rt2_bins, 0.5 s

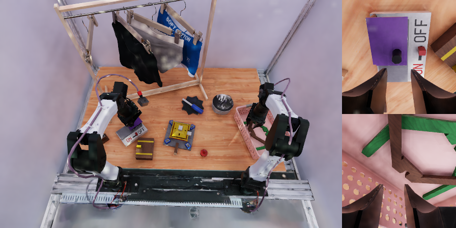R 308 -375 65, 10 -9 -99, -47 -88 3, 28. L 290 265 108, 22 -26 -94, -76 -65 0, 33. Camera -165 40 956, 51 2 -86, 2 -100 -1

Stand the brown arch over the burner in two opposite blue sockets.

0 126 126 119 129 128 129 171 128 128 128 128 128 128 161
